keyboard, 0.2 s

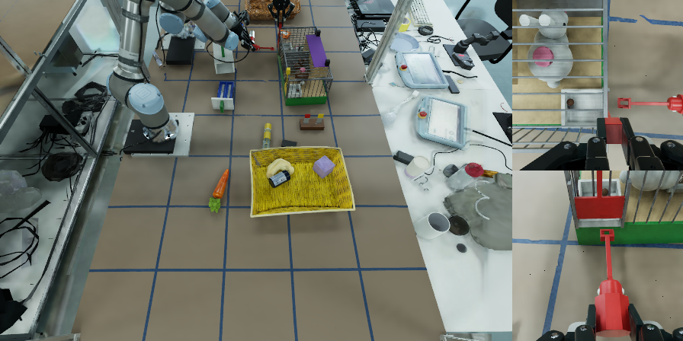R -15 892 1279, 64 77 5, 7 1 -100, 31. L 121 774 1297, 1 98 -21, -100 0 -7, 16. Camera 979, 0 87 50, 100 0 0

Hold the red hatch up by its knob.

R> d12 w1 x30 L> r4 x16
